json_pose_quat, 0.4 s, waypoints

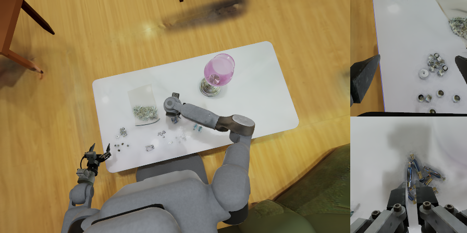R 391 -131 48, 1 -1 -100, -39 -92 0, 13. L 294 335 183, 78 -20 -59, -24 -97 2, 88. Camera 193 -97 1232, 15 -3 -99, -23 -97 0
{"right": {"position": [0.391, -0.131, 0.048], "rotation": [0.002, 0.980, -0.200, 0.004], "gripper": 0.013}, "left": {"position": [0.294, 0.335, 0.183], "rotation": [0.063, 0.886, -0.102, 0.447], "gripper": 0.088}}

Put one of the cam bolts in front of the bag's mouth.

{"right": {"position": [0.391, -0.129, 0.035], "rotation": [0.000, 0.962, -0.273, 0.002], "gripper": 0.012}}
